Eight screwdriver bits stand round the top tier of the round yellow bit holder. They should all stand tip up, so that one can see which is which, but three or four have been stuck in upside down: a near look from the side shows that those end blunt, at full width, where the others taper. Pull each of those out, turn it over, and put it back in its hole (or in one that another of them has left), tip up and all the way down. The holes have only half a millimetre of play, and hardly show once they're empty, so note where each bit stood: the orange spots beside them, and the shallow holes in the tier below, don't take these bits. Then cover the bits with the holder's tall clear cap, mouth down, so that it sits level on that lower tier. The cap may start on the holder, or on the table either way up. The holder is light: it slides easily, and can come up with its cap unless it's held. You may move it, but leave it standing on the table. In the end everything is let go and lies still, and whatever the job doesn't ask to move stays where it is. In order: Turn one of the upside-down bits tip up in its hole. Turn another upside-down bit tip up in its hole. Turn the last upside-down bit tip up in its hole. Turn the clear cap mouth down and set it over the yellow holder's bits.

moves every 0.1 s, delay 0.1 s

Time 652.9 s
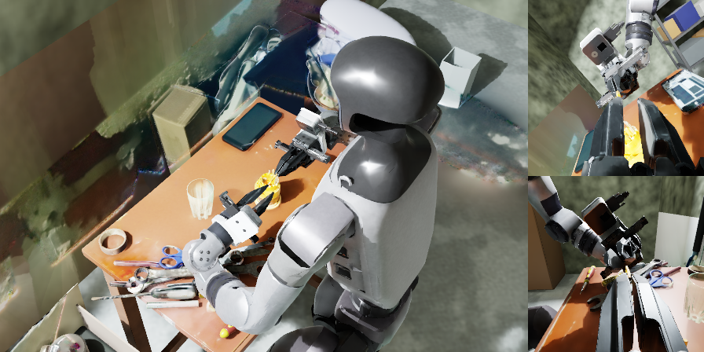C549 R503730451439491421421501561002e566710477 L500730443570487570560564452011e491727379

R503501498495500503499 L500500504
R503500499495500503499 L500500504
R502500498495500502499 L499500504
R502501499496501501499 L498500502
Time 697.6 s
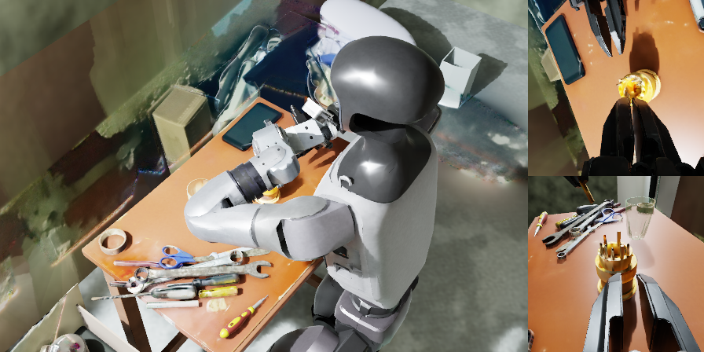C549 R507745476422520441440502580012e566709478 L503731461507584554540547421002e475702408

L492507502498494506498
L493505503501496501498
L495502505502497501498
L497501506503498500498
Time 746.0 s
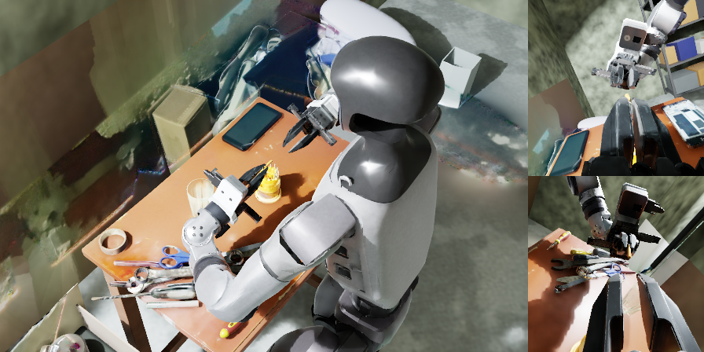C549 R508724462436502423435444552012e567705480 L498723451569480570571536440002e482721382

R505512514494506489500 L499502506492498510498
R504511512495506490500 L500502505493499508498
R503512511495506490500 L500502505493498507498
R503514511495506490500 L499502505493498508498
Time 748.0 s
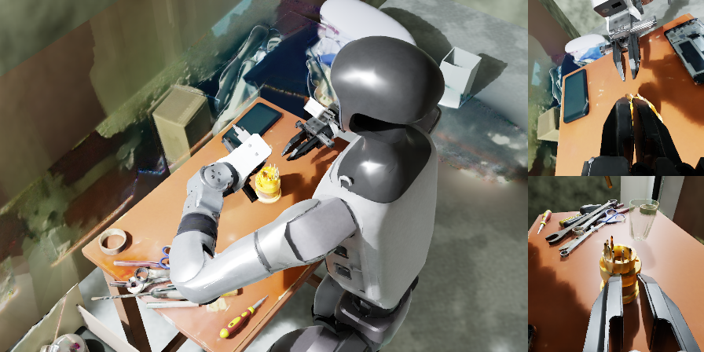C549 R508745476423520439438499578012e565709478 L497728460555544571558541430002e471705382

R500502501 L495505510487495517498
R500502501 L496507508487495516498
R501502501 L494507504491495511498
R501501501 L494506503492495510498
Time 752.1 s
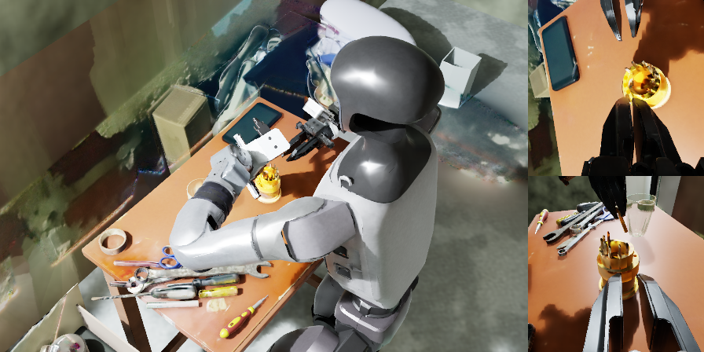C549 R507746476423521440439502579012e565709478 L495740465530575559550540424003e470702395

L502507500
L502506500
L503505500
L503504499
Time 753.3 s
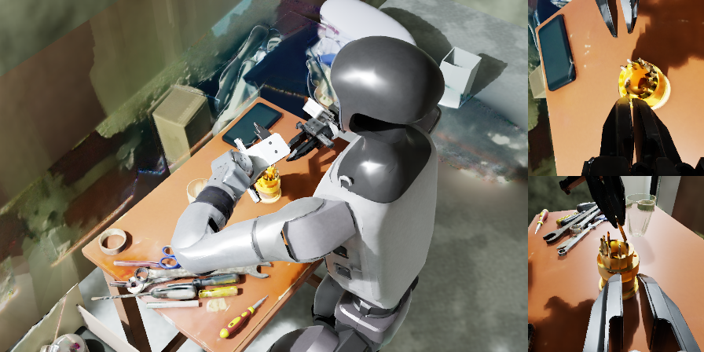C549 R507746476423521440439502579012e565709478 L495743465530575560550541424003e471704394

L502503494
L501502496
L501502497
L502502498
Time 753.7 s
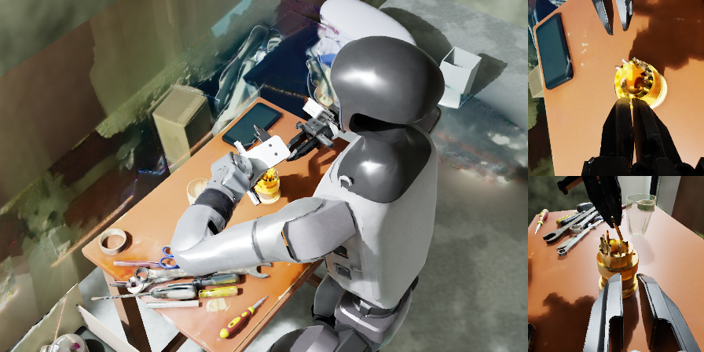C549 R507746476423521440439502579012e565709478 L495743464530575559550541424003e471704393

L502502498
L502501498
L502502498
L502502499
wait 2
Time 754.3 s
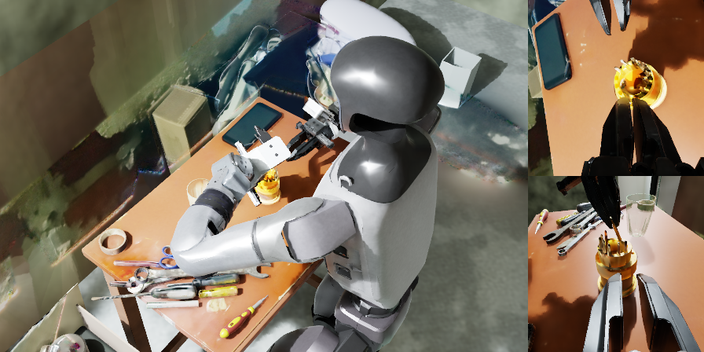C549 R507746476423521440439502579012e565709478 L495743463530575559550541423003e471704393

hold
L501501500494496501498
L501501501488493503498
L497502501484489504498
L498502500483489504498
L497502500481492502498
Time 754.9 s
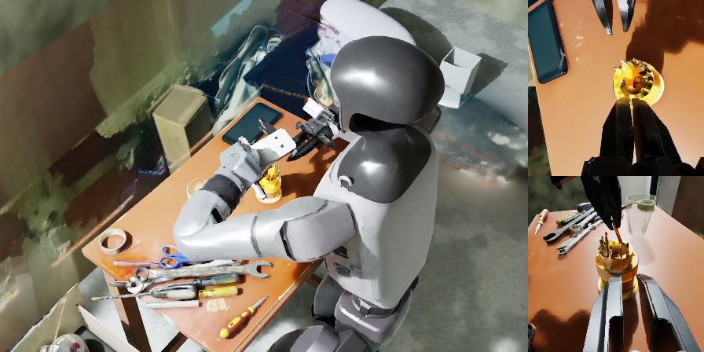C549 R507746476423521440439502579012e565709478 L496743464524581553553535423003e471702399

L495502501479495500498
L494503502479497499498
L496503502479498498498
L495504502480498498498
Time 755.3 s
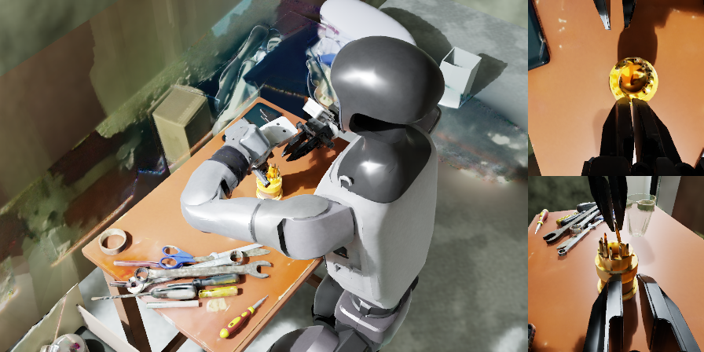C549 R507746476423521440439502579012e565709478 L497743465521593531556515419003e474697411

L496504502481498498498
L497503502488499499498
L495502501495498500498
L496501501
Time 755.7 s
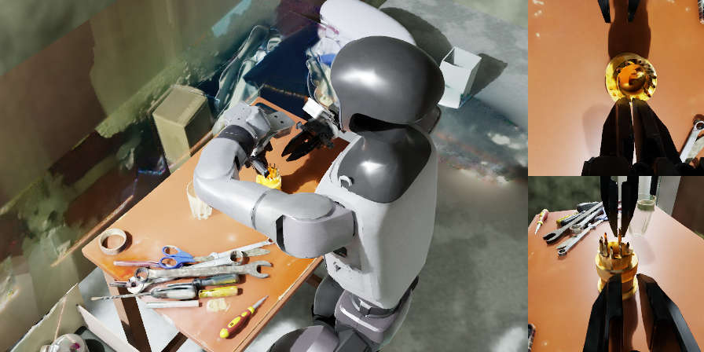C549 R507746476423521440439502579012e565709478 L496745466522597513558498418002e479693418

L498499502
L498499502
L499499502
L499499502501500500514
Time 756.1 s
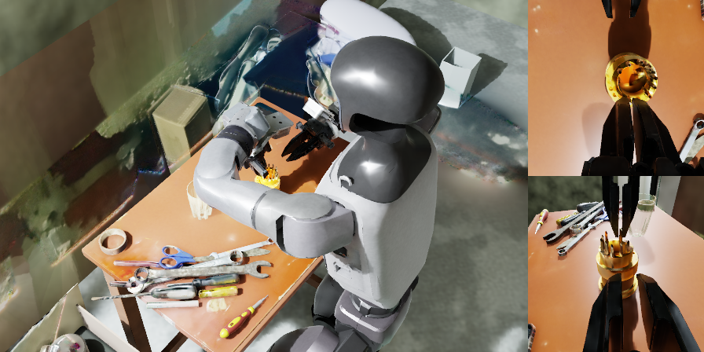C549 R507746476423521440439502579012e565709478 L496746465521597513558498419002e479693418

L499499501501500500508
hold
hold
hold
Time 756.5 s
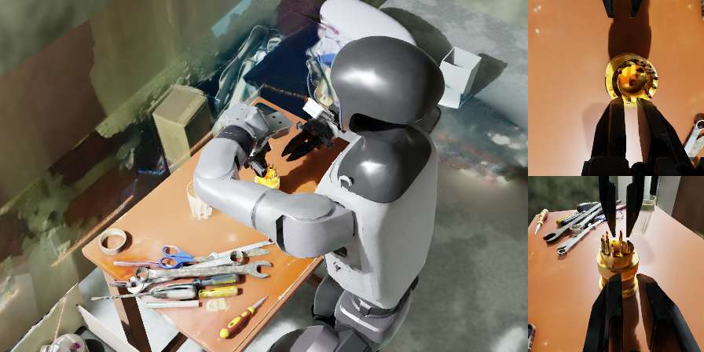C549 R507746476423521440439502579012e565709478 L496746466522597513558498419010e479693418

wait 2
L500493501
L500487501
L500483501
L500488500
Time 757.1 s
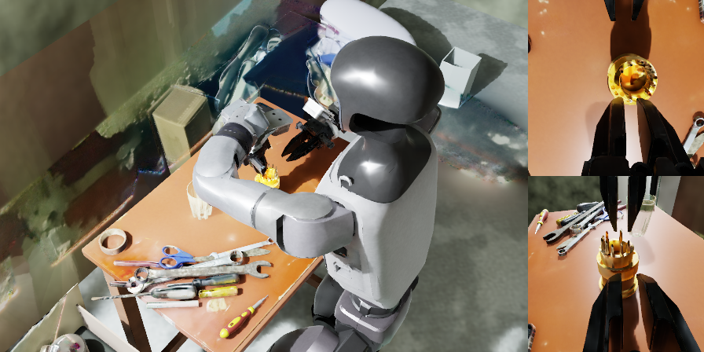C549 R507746476423521440439502579012e565709478 L495743466521597514558499418010e478691418

L495491498499500501540
L490492496498500502540
L486491495498500503540
L486492495498501503529
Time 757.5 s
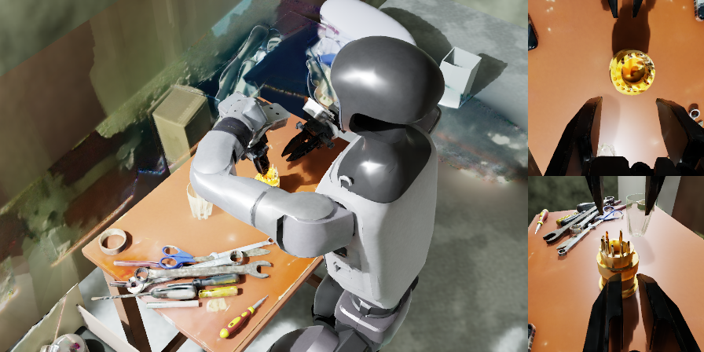C549 R507746476423521440439502579012e565709478 L494739465521597512558498419049e478689418

L486492495498501503516
L486492496498501504505
L483494496498500504500
L482496495498500504500
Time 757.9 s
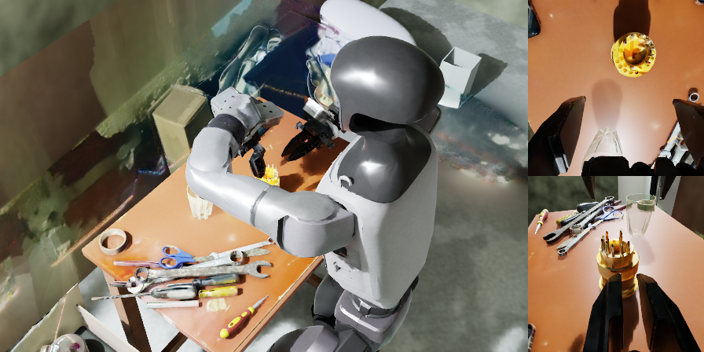C549 R507746476423521440439502579012e565709478 L490737464519598510557498418071e476686417

L481497495498500504500
L481497495498500504500
L481497495499500504500
L481497495499500505500
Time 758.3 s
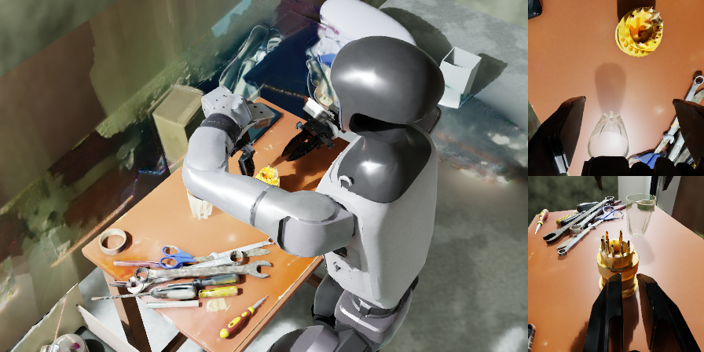C549 R507746476423521440439502579012e565709478 L484736461515599507557497418071e475684415

L485497497499500504500
L486498497498500504500
L483499496498499504500
L480500495499500504500
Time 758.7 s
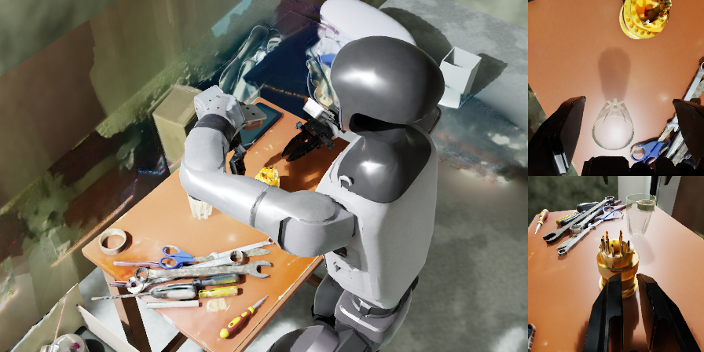C549 R507746476423521440439502579012e565709478 L480735460512599505556498417071e474683414

L480500495499500504500
L482500496499500504500
L483500496498500504500
L484499496498499504500
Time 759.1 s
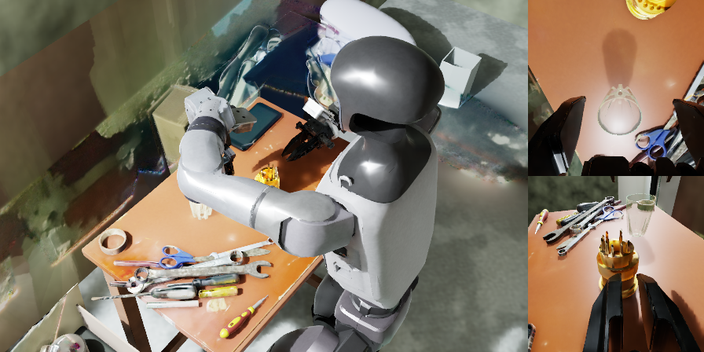C549 R507746476423521440439502579012e565709478 L474735458509600504556498417071e474683413

L487499497499499503500
L488500497499499503500
L489502497499500503500
L489503497499500503500
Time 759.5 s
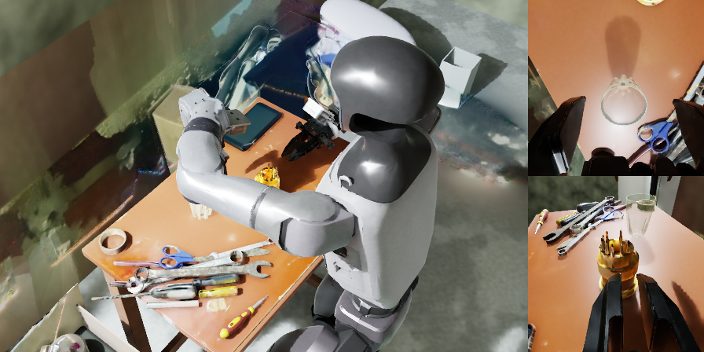C549 R507746476423521440439502579012e565709478 L471736458507600503556499417071e473683412

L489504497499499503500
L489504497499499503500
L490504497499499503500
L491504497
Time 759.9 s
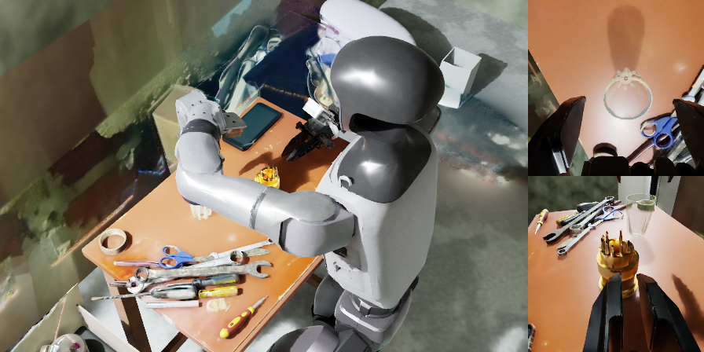C549 R507746476423521440439502579012e565709478 L469737457505600502555499417071e473683412

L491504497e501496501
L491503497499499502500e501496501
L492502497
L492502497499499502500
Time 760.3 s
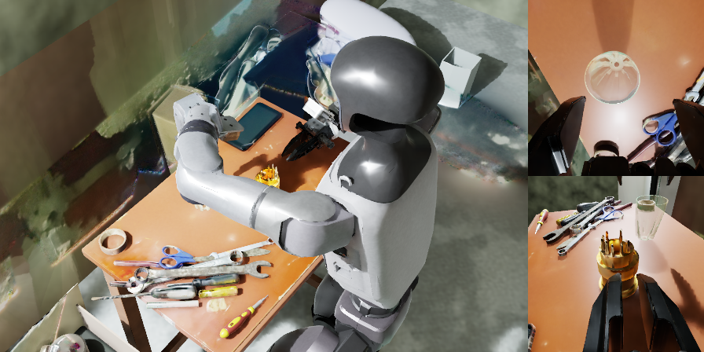C549 R507746476423521440439502579012e565709478 L467738456503600501555499417071e473682412

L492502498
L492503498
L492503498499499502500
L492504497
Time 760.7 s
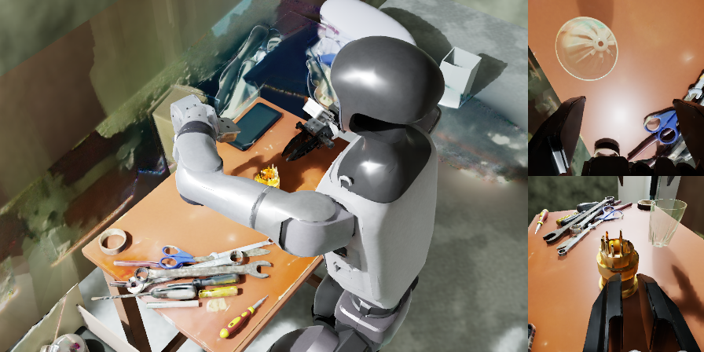C549 R507746476423521440439502579012e565709478 L465738456503600501555499417071e473683412

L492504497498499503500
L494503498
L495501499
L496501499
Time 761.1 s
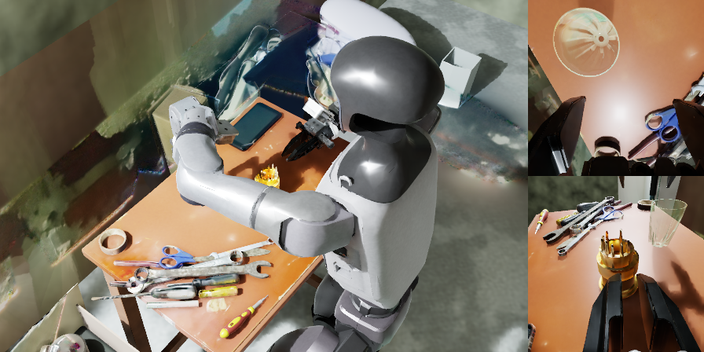C549 R507746476423521440439502579012e565709478 L464739455501600500556499417071e473683412

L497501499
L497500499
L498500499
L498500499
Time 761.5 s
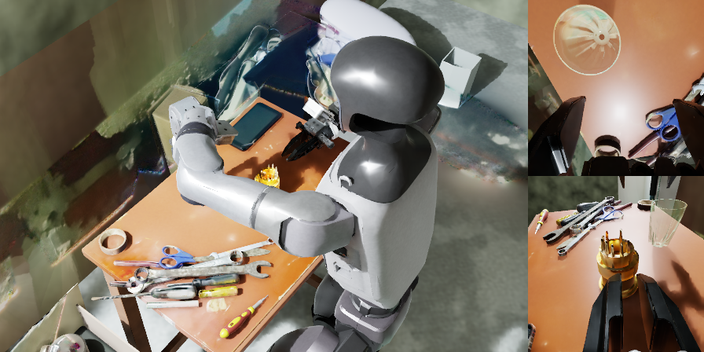C549 R507746476423521440439502579012e565709478 L464739455501600499556499417071e473683412

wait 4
L501496505503493498500
L503492509505486496500
L504492508505488496500
L505494510505488496500
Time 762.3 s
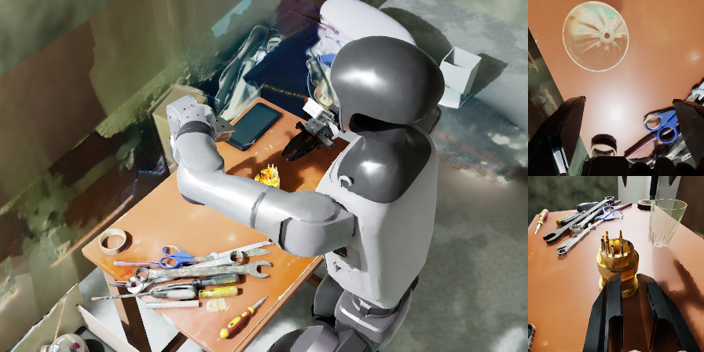C549 R507746476423521440439502579012e565709478 L463738456502600501563500422071e474683413

L505495513505488496500
L504495513505486496500
L503497512505487496500
L503498511505488496500
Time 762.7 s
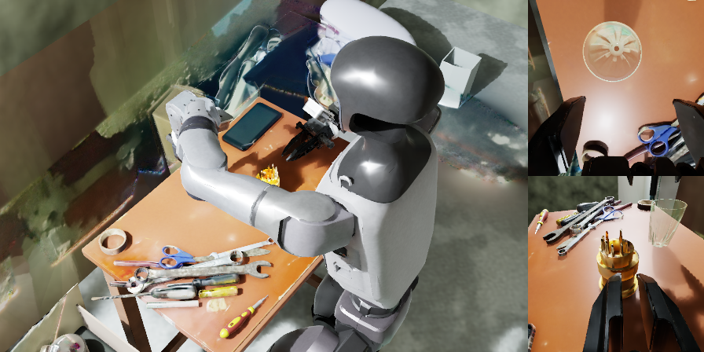C549 R507746476423521440439502579012e565709478 L465737459505600506572501430071e475683414

L503499511505489496500
L504500509504490497500
L504501507503490497500
L504501507503491497500
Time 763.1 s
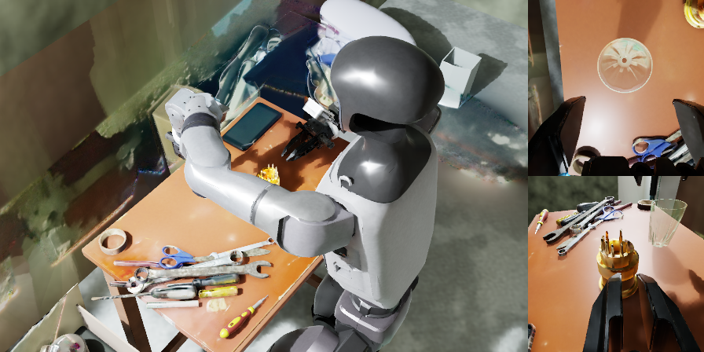C549 R507746476423521440439502579012e565709478 L465737463506599512581502441071e476684416

L503502506502492497500
L503502506502493497500
L503502505502494497500
L503502505503494497500
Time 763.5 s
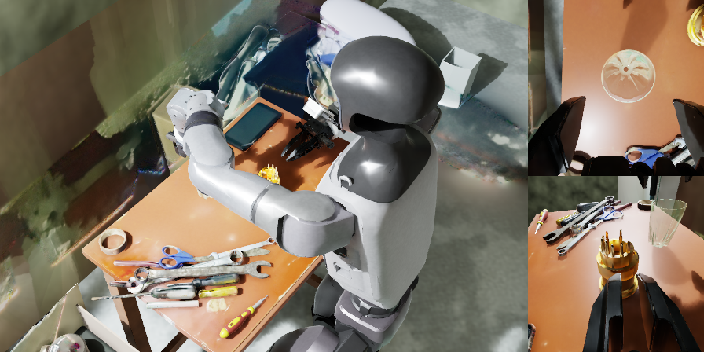C549 R507746476423521440439502579012e565709478 L466737466508598516587501450071e478685418

L503502504502496498500
L503503504502495498500
L503504504502495498500
L503504503502494498500
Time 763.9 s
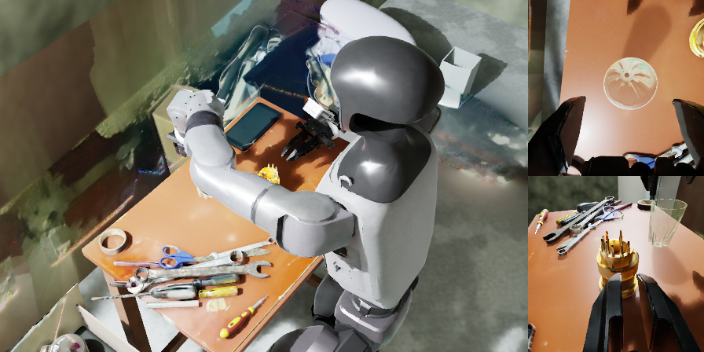C549 R507746476423521440439502579012e565709478 L466738467508598519590501456071e478686419

L503504503502494498500
L504505504502494497500
L504505504502494497500
L503504503502495498500
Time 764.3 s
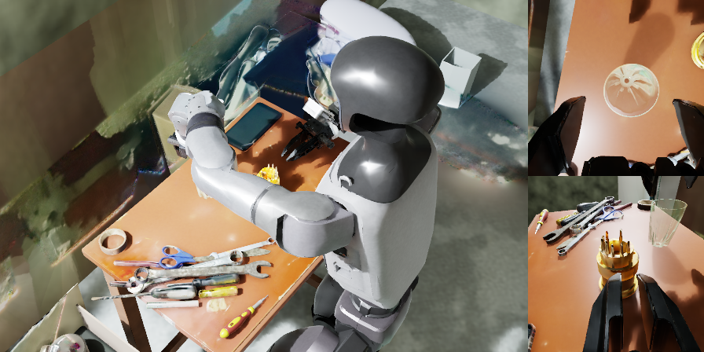C549 R507746476423521440439502579012e565709478 L467739468508597522593500462071e478687419

L502502502501497499500
L503501501
L502500500
L502500500
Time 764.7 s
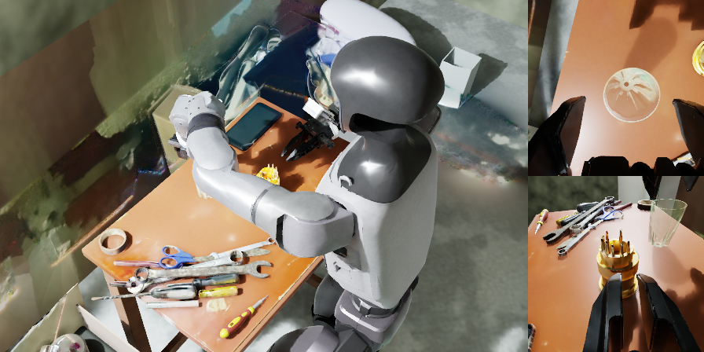C549 R507746476423521440439502579012e565709478 L467740469508597523594500466071e479688419

hold
hold
hold
hold
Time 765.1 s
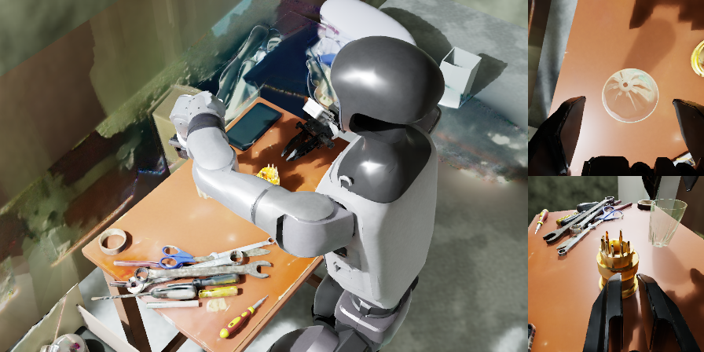C549 R507746476423521440439502579012e565709478 L467740469509597524594500466071e479688419

L501506500
L501512500
L501516500
L501511501
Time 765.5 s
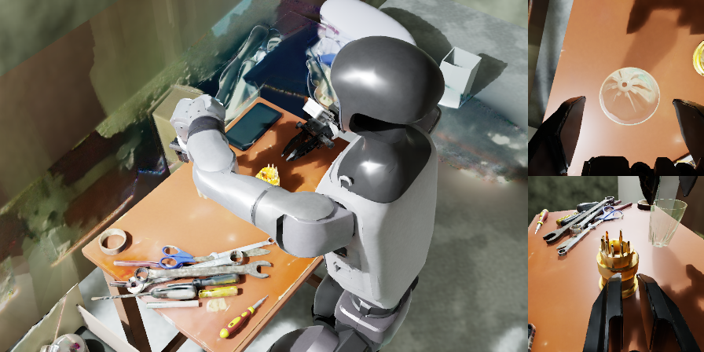C549 R507746476423521440439502579012e565709478 L467743468509597523594499467071e479689419

L500511501501501500493
L501513502501501500493
L501514502500501500495
L499509501
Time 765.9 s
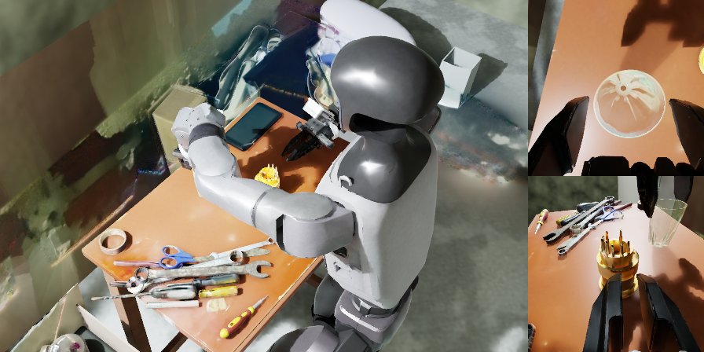C549 R507746476423521440439502579012e565709478 L468747468510597524594498467065e479692419

L498506501
L499503500
L499502500
hold
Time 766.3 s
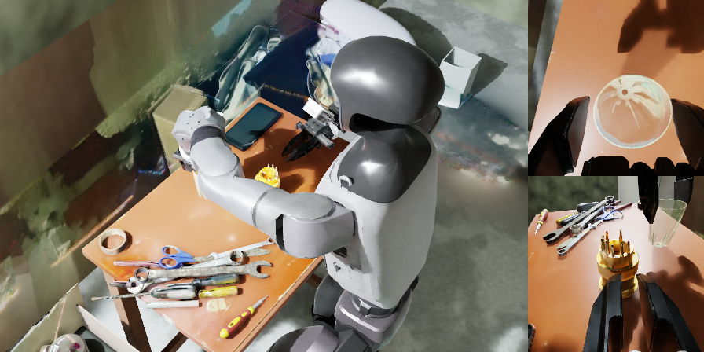C549 R507746476423521440439502579012e565709478 L468749469510597524594499467064e480693420

hold
R500495499499497501540 L500501499500501501478
R499490499499494501540 L500501499500500501478
R498488499498495502540 L501495500500500500488
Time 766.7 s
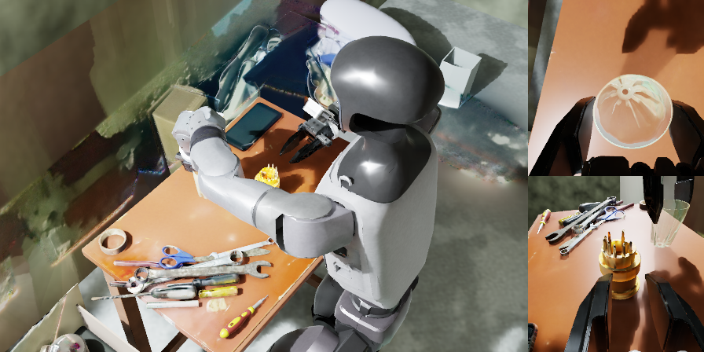C549 R508745476424521438437502578035e565709479 L468749469509597524594499466053e480693420

R498490500499496502528 L500489500500500500491
R498491499499497501515 L500483500500500500491
R497491499499497502505 L500480501500500500491
R498493499 L501485501
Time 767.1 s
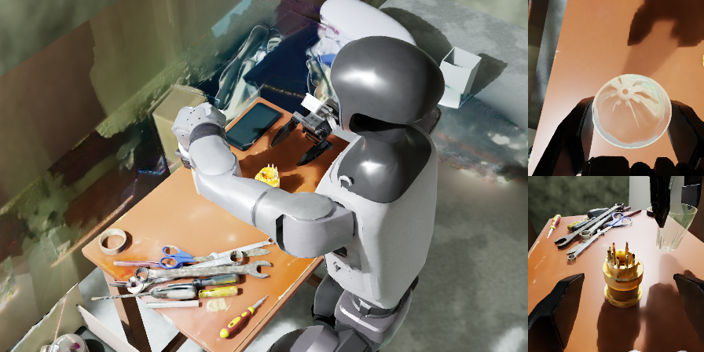C549 R507742475427519434433502574071e564708479 L467746468508597523594500466052e479691419

R497492498498497502500 L504488497507499497490
R496490496498496502500 L506488494513499495490
R496489496498495502500 L507487494515499495490
R496489495498495502500 L517486499516502494490
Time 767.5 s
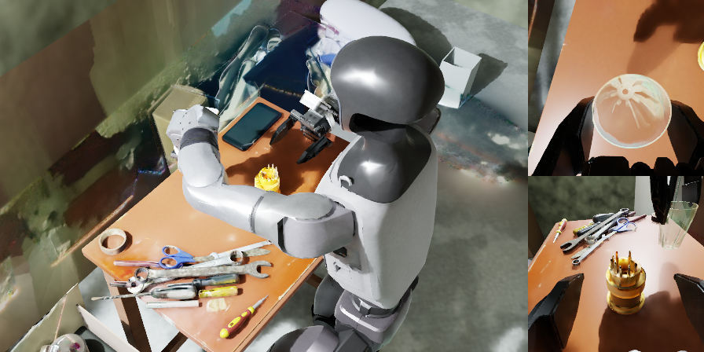C549 R507740474430517431430503571072e563707480 L467743466510595530595500468052e474691412

R496489496498495502500 L515485497517501495490
R496489496498495502500 L515484498517501495490
R496489496498496502500 L513483497517501495490
R496488496498495502500 L513482498518501494490
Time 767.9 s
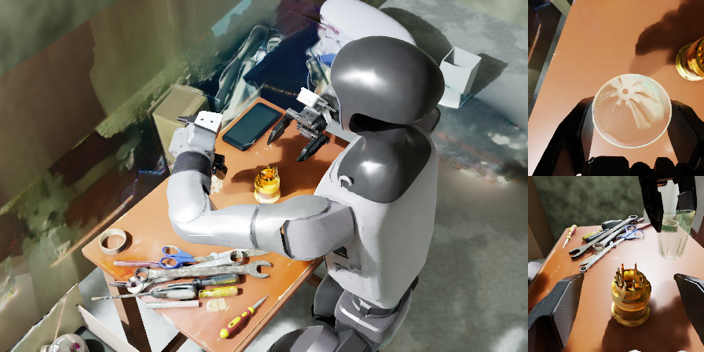C549 R506737472434515426426504567072e562706481 L471741463516588545595499468052e470696401

R497489496499495502500 L512483497518501495490
R496489496499495502500 L513481498519501495490e502519472
R496489495498495502500 L512480497519501495490e505519471
R496489496498496502500 L509481497518500496490
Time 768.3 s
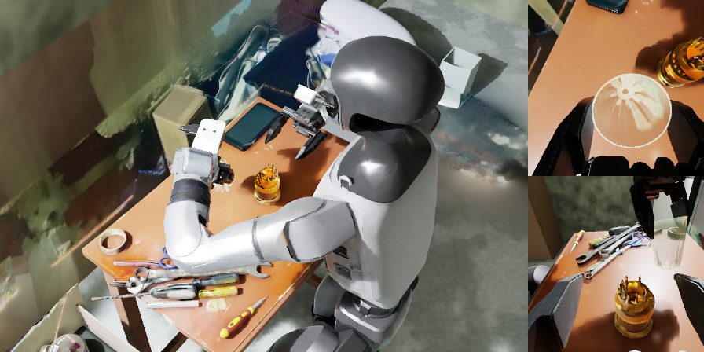C549 R505734471439513422421504562072e561705481 L475738460523577559595497467052e470702391

R496489495498496502500 L506480496519500497490
R496488495498495502500 L508480496520500496490
R496489495498495502500 L509480496519500496490
R496489495498495502500 L509479496519500496490
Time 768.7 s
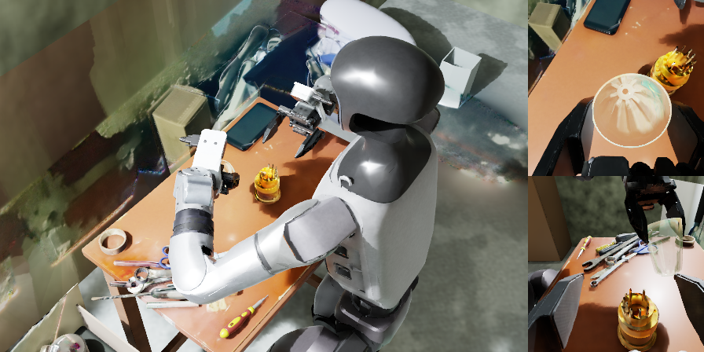C549 R504732469444511418418504557072e560704482 L478735457526563573595498468052e472707381

R495488494498495502500 L510481494519500496490
R495489494498495502500 L508482494518500497490
R495489494498495502500 L508480494519500497490
R495489494498494503500 L508480493519500497490
